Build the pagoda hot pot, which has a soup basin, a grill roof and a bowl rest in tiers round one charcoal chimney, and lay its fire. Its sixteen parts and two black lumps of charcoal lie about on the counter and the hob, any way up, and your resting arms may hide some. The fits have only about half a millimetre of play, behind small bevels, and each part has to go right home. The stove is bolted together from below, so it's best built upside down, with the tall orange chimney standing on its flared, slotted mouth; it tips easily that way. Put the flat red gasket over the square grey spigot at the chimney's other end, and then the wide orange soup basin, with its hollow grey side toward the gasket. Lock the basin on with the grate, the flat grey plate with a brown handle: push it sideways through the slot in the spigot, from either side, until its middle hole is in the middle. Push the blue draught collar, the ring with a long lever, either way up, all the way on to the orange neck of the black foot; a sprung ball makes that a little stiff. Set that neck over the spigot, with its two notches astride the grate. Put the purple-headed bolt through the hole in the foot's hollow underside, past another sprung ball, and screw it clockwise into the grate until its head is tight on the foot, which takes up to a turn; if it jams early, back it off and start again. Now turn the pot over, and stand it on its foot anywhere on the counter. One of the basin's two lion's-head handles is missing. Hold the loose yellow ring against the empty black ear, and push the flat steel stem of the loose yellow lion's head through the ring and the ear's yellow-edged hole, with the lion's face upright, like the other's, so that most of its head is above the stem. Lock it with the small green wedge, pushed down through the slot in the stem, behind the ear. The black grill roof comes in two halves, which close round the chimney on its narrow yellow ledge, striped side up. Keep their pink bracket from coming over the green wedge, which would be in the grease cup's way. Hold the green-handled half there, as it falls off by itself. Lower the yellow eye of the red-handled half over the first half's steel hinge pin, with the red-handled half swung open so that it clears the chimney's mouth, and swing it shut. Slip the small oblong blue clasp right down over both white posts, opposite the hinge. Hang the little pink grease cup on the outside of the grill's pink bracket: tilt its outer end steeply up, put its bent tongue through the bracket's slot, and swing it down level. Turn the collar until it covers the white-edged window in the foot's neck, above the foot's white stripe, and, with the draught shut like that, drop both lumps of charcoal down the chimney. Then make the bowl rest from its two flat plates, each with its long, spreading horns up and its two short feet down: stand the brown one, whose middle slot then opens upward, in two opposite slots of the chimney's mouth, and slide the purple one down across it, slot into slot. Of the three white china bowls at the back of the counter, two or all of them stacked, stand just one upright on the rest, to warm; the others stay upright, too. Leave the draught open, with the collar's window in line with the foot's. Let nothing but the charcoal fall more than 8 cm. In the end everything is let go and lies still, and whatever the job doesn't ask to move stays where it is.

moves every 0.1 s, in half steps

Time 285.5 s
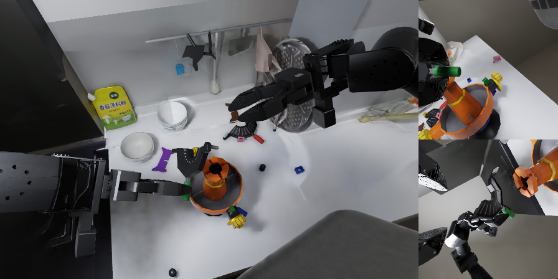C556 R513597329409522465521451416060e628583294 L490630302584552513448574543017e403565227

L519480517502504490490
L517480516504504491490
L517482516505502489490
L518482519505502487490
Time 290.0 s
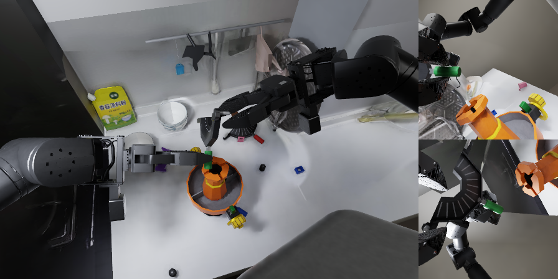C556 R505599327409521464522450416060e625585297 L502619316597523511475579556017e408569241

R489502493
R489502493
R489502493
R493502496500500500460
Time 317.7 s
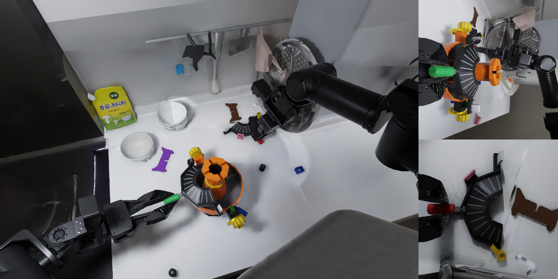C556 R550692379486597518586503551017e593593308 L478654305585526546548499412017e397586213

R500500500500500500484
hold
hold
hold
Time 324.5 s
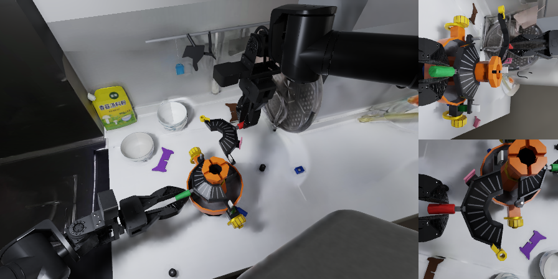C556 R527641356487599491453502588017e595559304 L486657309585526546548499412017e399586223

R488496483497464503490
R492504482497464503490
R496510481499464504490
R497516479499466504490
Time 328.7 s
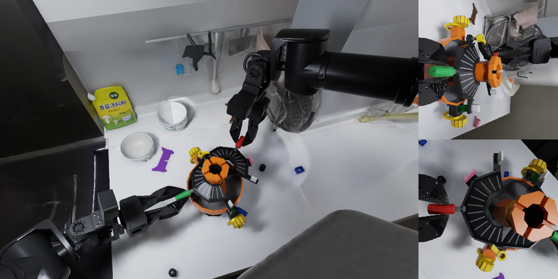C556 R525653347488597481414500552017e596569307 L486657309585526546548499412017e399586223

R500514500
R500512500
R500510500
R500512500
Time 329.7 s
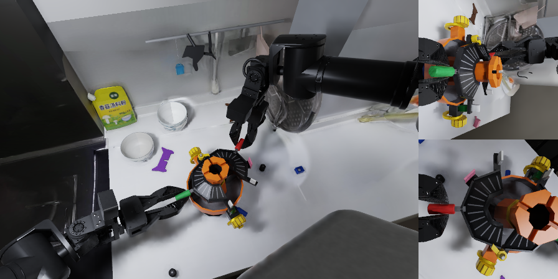C556 R525656347488597481415500553017e597570307 L486657309585526546548499412017e399586223

R507500471500528500490
R509496463500532500490
R507496463502530500490
R504496464502530500490
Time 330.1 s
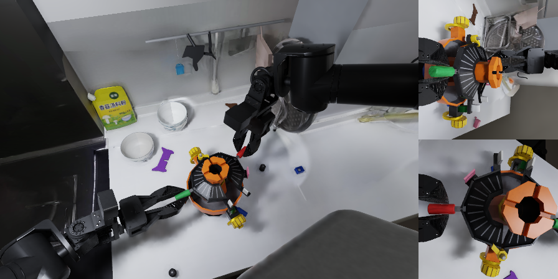C556 R526657340484598485430500572017e604566304 L486657309585526546548499412017e399586223

R502496466500528500490
R501496478500518500490
R500496482500514500490
R498498483500514500490
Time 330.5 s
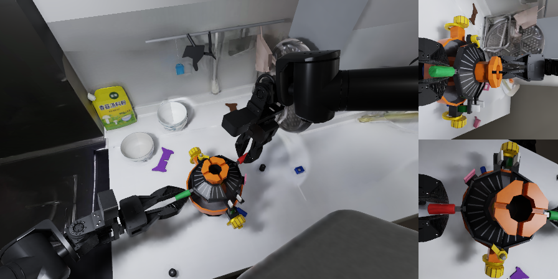C556 R527657336482598487441500581017e607564302 L486657309585526546548499412017e399586223

R498498483500512500490
R497498485500510502490
R495498485500508502490
R494498482498508501490
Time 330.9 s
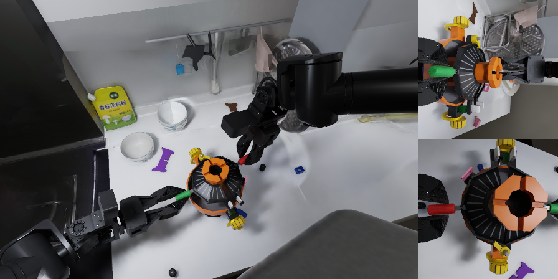C556 R527657334481598490448499586018e608563302 L486657309585526546548499412017e399586223

R494498480498506501490
R494498482498506501490
R496498491500508500490
R497498495
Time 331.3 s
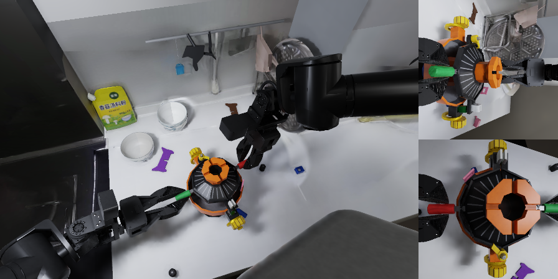C556 R526657331481598489452500588017e608563302 L486657309585526546548499412017e399586223

hold
hold
hold
R498498500500500500527 L500500502500498500527
R498498500500500500527 L500500500500498500527
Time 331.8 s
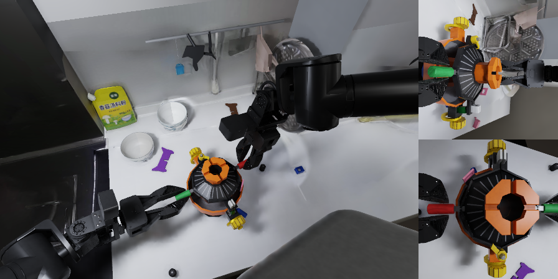C556 R526657331481598490452500588026e608563302 L486657309585525547548499413026e399586223

R500500500500500500523 L500502498500500500523
R502500500500500500510 L500502498500500500510
hold
hold
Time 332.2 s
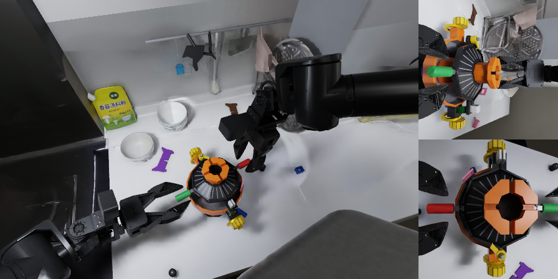C556 R526657331480598490452500588043e608563302 L486657309585525547549499413042e399586223

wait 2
R502490500 L491498496
R504480501 L482496490
R505476503 L478494489
R503478503 L481494492
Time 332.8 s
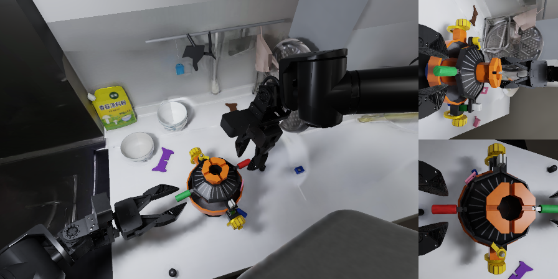C556 R527653331481598490452500588043e609561301 L483656307585525547549499413042e398586219

R501488502 L489496495
R501488502 L491496494
R502486500 L487496493
R501482502 L485494492
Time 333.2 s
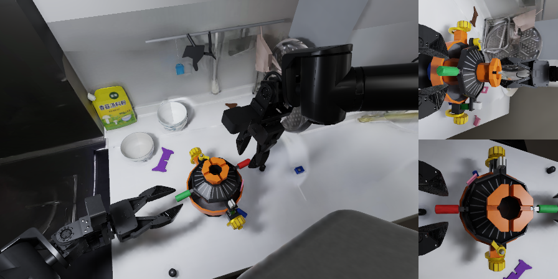C556 R527651332481598490452500588043e610560300 L480655306585525547549499413042e398586216

R501484502 L487496493
R503486503 L489496495
R501488502 L491496496
R501488502 L491496496
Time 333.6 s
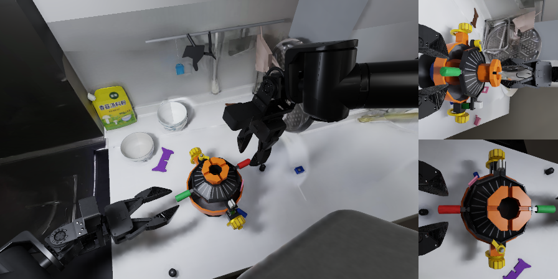C556 R528648332481598490452500588043e610559300 L478655305585525547549499413042e397586213

R501490502 L491498494
R501490502 L493498494
R501490502 L493498496
R501490502 L493496496
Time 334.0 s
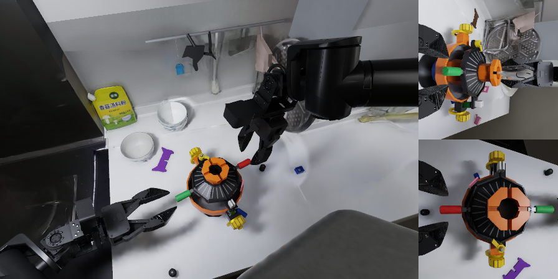C556 R528647332481598490452500588043e610559299 L477654304585525547549499413042e397587211

R501490502 L493496496
R501490502 L493496496
R501490502 L493498496
R501490502 L493498496
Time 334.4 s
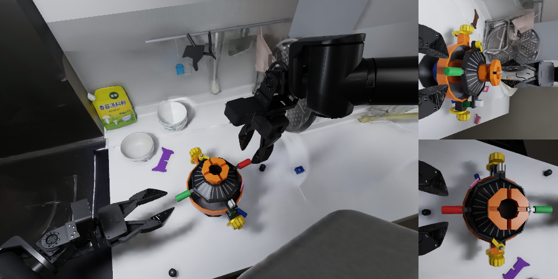C556 R528645332481598489452500588043e611558299 L475654303585525547549499413042e397587209

R501490502 L493498496
R501490504 L493498496
R501492504 L495498497
R500496502 L497498497
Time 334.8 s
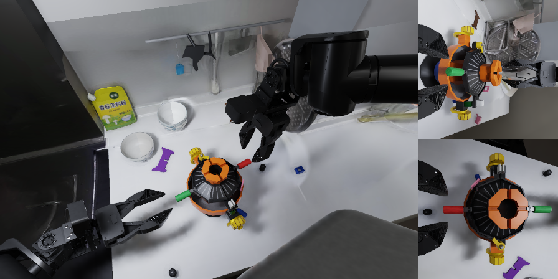C556 R529644332481598490452500588043e611558299 L474654303585525547549499413042e397588207

hold
hold
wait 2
R527510506501504496505
R556522513502510490505
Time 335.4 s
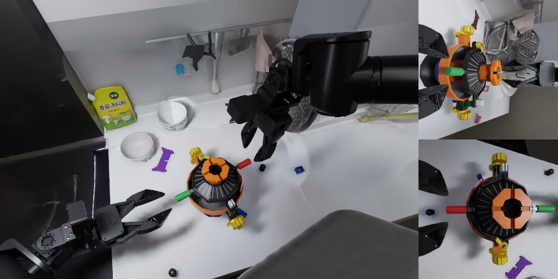C556 R532645333482598491454500589045e613558298 L474653302585525547549499413042e397588207

R563528513503510488500
R559528510502506490500
R565528511501506494500
R569530512501506494500
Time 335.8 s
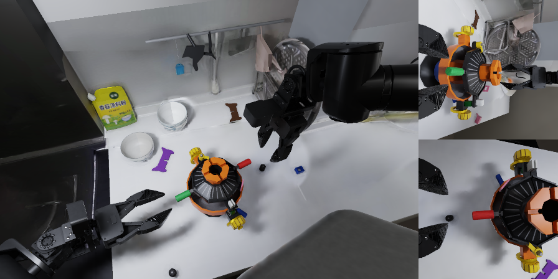C556 R545650336488599494459501591047e618560296 L474653302585525547549499413042e397588207

R542520506
R540520505500502498500
R555524511501502496500
R570532510499506494500
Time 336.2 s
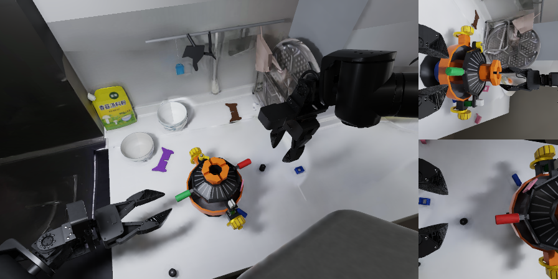C556 R556655339490599495461501592047e624562293 L474653302585525547549499413042e397588207

R542520504
R540522505500502498500
R553528510501502496500
R568536510499506494500
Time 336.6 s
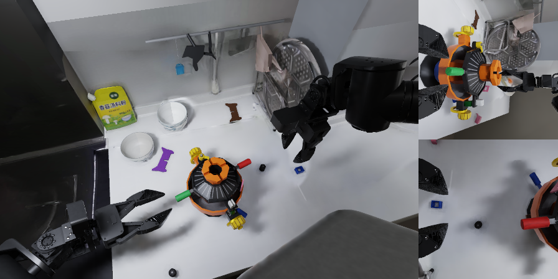C556 R566660341493600496463501593047e629565291 L474653302585525547549499413042e397588207

R540524505
R538528505500504498500
R550538508503504497500
R558544507501506494500
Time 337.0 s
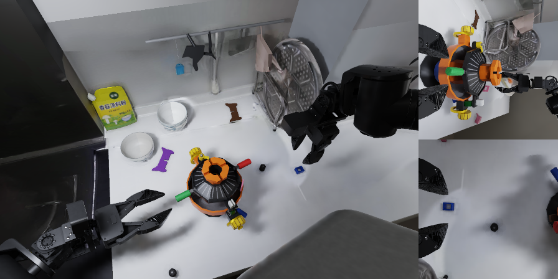C556 R575665343495600498466500594047e633568288 L474653302585525547549499413042e397588207

R538530503
R524530504499502496500
R518534502501504496500
R516536500
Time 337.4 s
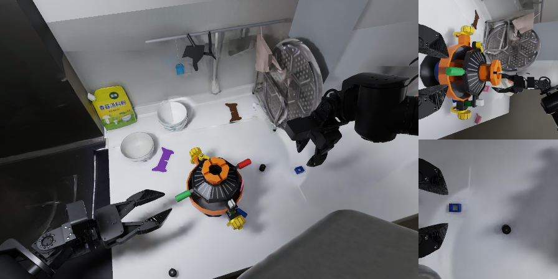C556 R580671344497600499468500595047e634570288 L474653302585525547549499413042e397588207

R513530499500502498500
R512524501501502496500
R510518500
R508516500
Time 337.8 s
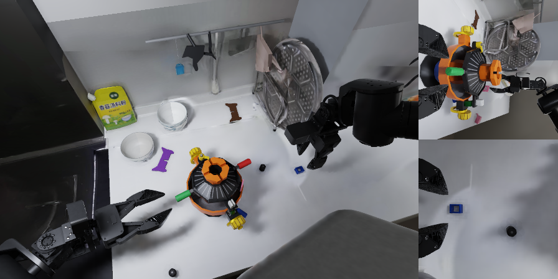C556 R582675344499600500469500595047e633571289 L474653302585525547549499413042e397588207

R508514500499502498500
R506514499
R504514499
R504514499500502498500
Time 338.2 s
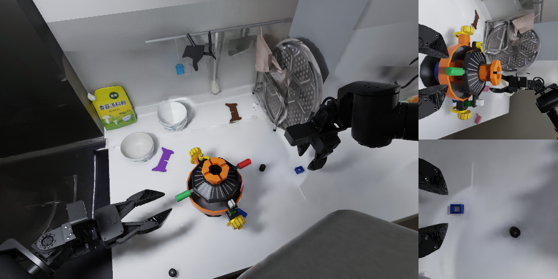C556 R583677344500600500470500595047e633572289 L474653302585525547549499413042e397588207

R504510499
R502506499
R500504498
hold
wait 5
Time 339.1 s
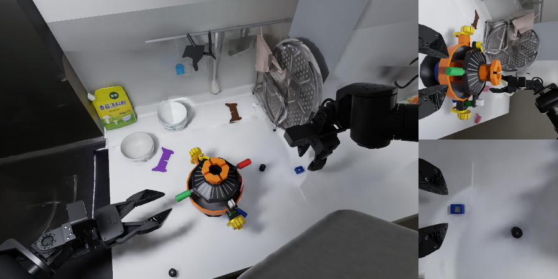C556 R584678344501600500471501596047e633573290 L474653302585525547549499413042e397588207

hold
R500522500
R500540500
R501532496
R499526498
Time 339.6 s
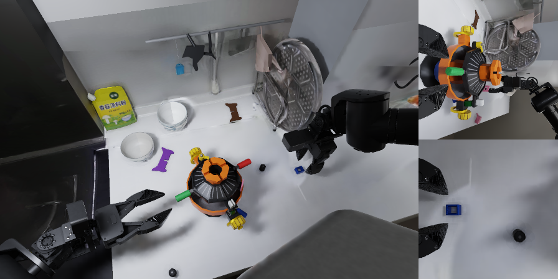C556 R584684344501600500471501596047e632575291 L474653302585525547549499413042e397588207

R498524501
R499524498
R500518500
R498514500
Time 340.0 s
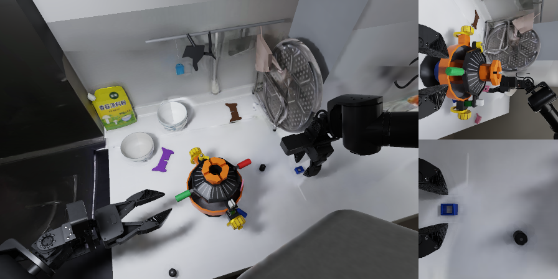C556 R584689344501600499471501596047e630576292 L474653302585525547549499413042e397588207

R500512500
R498512500
R498512501
R498510501
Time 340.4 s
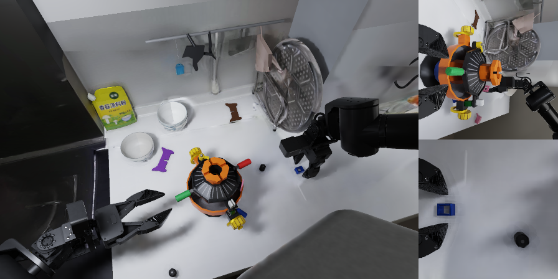C556 R584692344501600499471501596047e630577293 L474653302585525547549499413042e397588207

R500508502
R500504500500502502460
R498500500500500502460
R500498502500500500463
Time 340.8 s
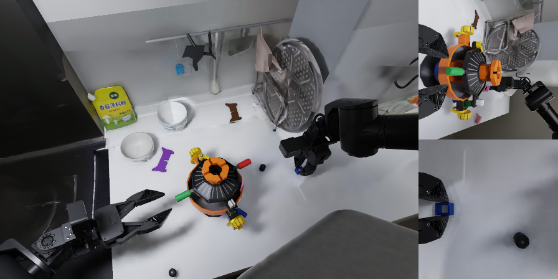C556 R583693343500600499471501596020e630578293 L474653302585525547549499413042e397588207

R500498502500500500481
R501498502500500500481
R500498500500500500481
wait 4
R500474500
R500450500
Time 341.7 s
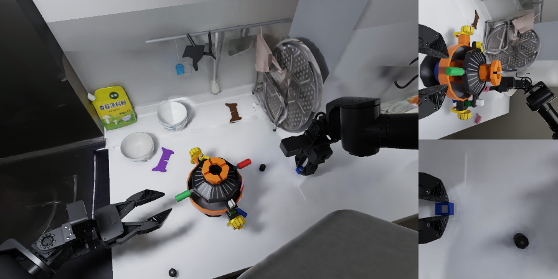C556 R584689343500600498471502596020e631577292 L474653302585525547549499413042e397588207

R499436506
R499436506
R499462506
R497488503
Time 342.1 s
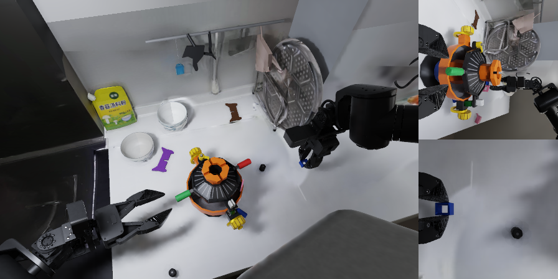C556 R583680344500600499471501596020e633573290 L474653302585525547549499413042e397588207

hold
hold
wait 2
R496498499500486500490
R493494496502470500490
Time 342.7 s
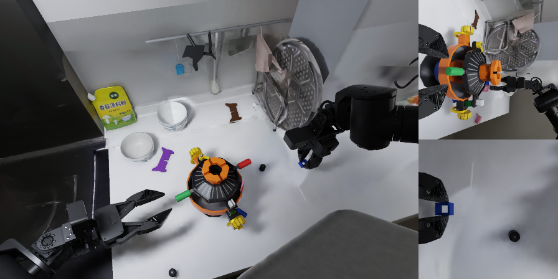C556 R583680344500600500463500593020e633573289 L474653302585525547549499413042e397588207

R486488489502464500490
R479482483500464500490
R466474478500464500490
R460470476500464500490
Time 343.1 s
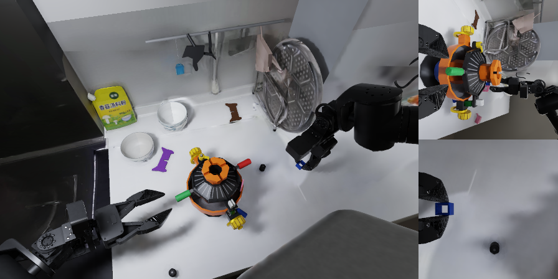C556 R577676340500600500440500580020e634571288 L474653302585525547549499413042e397588207

R450464470500462500490
R444460466502462499490
R433452460502462500490
R428448456500462500490
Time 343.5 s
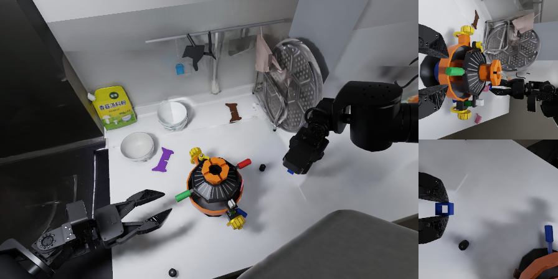C556 R566667332500600500421500562020e632567289 L474653302585525547549499413042e397588207

R422444455502462500490
R419442452502462500490
R428450456500466500490
R441458463500472500490
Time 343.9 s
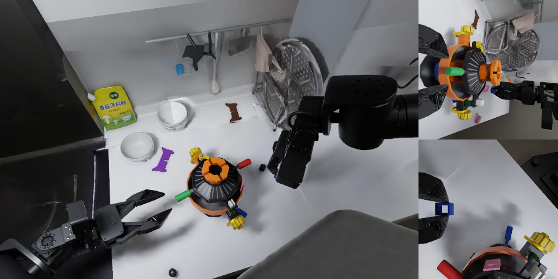C556 R551657323500600500408500540020e626562292 L474653302585525547549499413042e397588207

R446462467502474500490
R466476480502484500490
R466476478500484498490
R456470469500478498490
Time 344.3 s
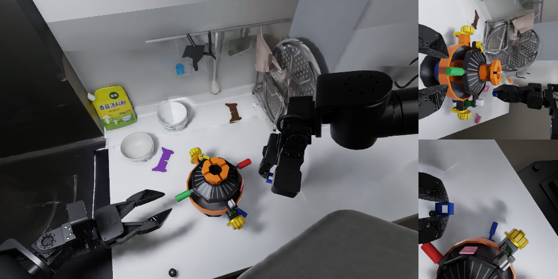C556 R543652317501600501404500527020e620558294 L474653302585525547549499413042e397588207

R444462466502474500490
R446464467500474500490
R444466466500472500490
R451470472502476500490
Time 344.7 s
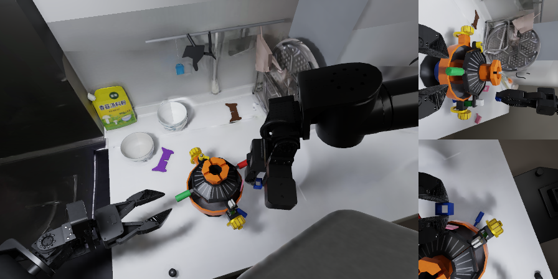C556 R532645310500600501400500509020e613554296 L474653302585525547549499413042e397588207

R452472470500472500490
R450474468500468498490
R464482479500478498490
R470490481500478500490
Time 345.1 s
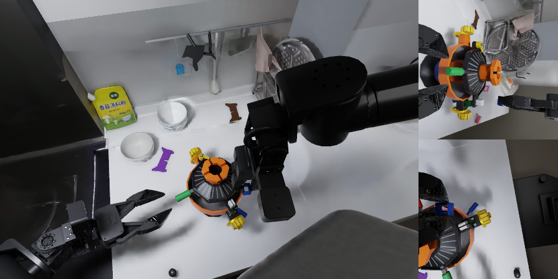C556 R523640305501600502401501490020e605551298 L474653302585525547549499413042e397588207

R468492480500474500490
R471494483500476500490
R478500489500476500490
R482506490500476498490
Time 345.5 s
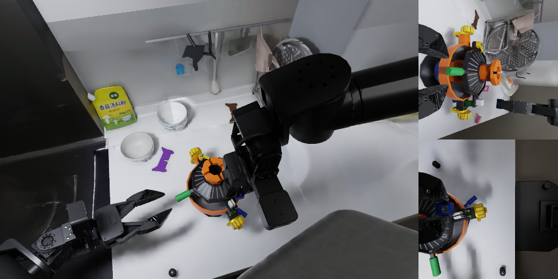C556 R518640302500600502404501472020e600551300 L474653302585525547549499413042e397588207

R482508490500478498490
R489504493500488500490
R495506497500490500490
R496510499500486500490
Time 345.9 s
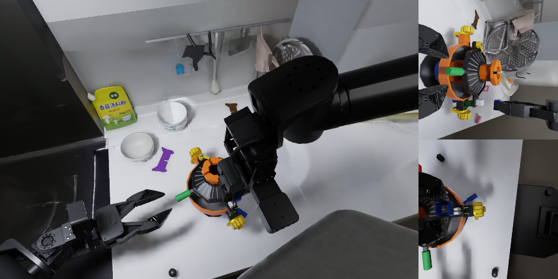C556 R517641301501600502407502462020e597552301 L474653302585525547549499413042e397588207

R495512497500486500490
R495512497500488500490
R495512497500488500490
R495510497500490500490
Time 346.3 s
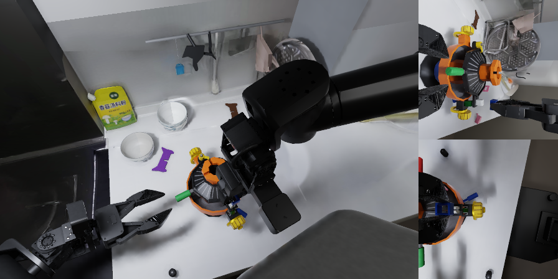C556 R516644300501600503411502454020e595554302 L474653302585525547549499413042e397588207

R497504497500494500490
hold
hold
hold
R498506500
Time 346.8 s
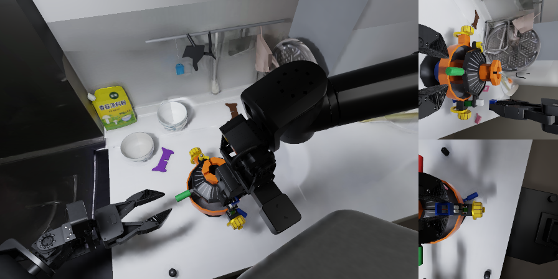C556 R516644300501600503412502453020e595554302 L474653302585525547549499413042e397588207

R498512501
R500514500
R502514500498500500490
R502514500
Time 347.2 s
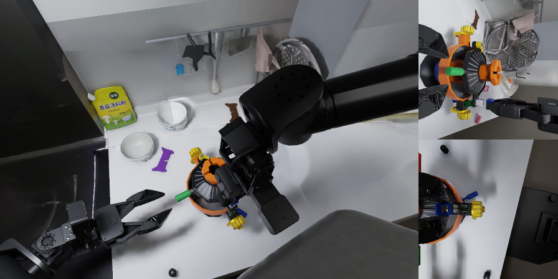C556 R515646300500600502412501453020e594555302 L474653302585525547549499413042e397588207

R502512500
R500506500
hold
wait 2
R500508500
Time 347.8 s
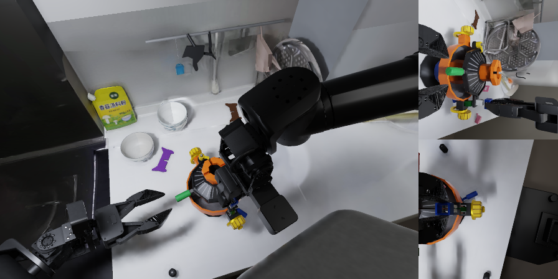C556 R515647300501600502412501452021e594556303 L474653302585525547549499413042e397588207

R500512500498500500490
R502508500
R502506500
R500508500
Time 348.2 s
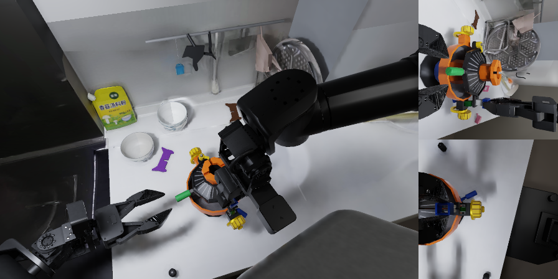C556 R515649301501600501412501452021e594557303 L474653302585525547549499413042e397588207

R500510500
R500508500
R502508500
R500510500
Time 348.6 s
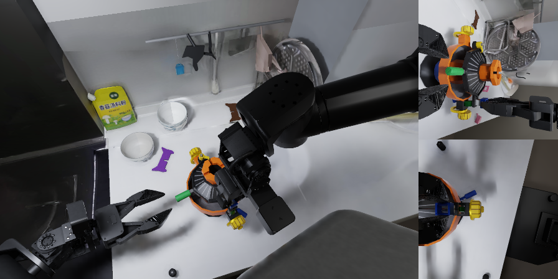C556 R515651301501600501412501452021e594557304 L474653302585525547549499413042e397588207

R500506500
hold
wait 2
R500506500
R500510500
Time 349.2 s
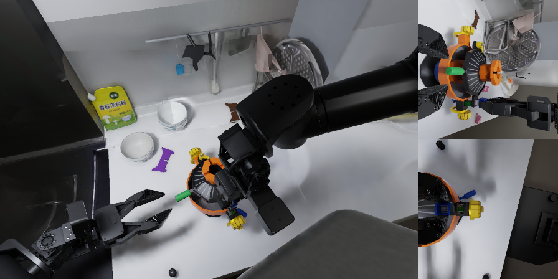C556 R515652300501600501412501452021e593558304 L474653302585525547549499413042e397588207

R500514500
R500512500
R500512500502502500490
R500512500
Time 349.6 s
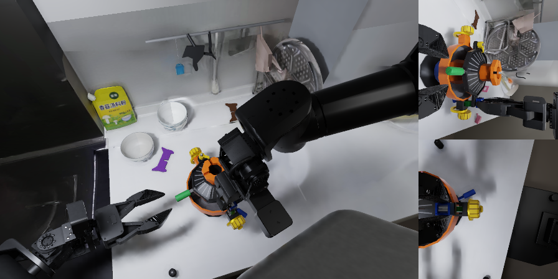C556 R515654300501600502412501453021e593559304 L474653302585525547549499413042e397588207

R500508500
hold
hold
hold
R500500500500500500528
